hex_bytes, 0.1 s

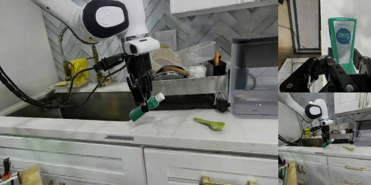R 2 218 509, 9 100 -3, 32 0 95, 37. Camera 306, -4 32 95, 99 11 0

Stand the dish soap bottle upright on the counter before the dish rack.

7A28297EF7EF7287C6FEF
